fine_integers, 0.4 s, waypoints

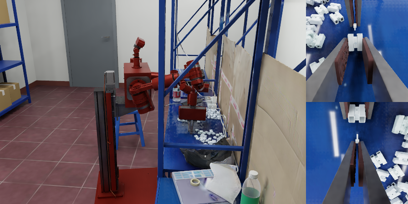R 380 -241 23, -1 1 -100, 98 -19 -1, 2. L 389 -190 17, -15 -78 -61, -98 19 0, 16. Base. Camera -24 -1786 804, 10 93 -34, 99 -10 0
37978,-24125,2301,-24150,-19883,90,234,38912,-19003,1657,14913,-18009,7316,1630,0,0,0

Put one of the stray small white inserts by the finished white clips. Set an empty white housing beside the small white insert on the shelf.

37973,-24143,2303,-24153,-19885,97,0,38884,-19062,1604,14911,-17998,7313,3130,-2,5,1
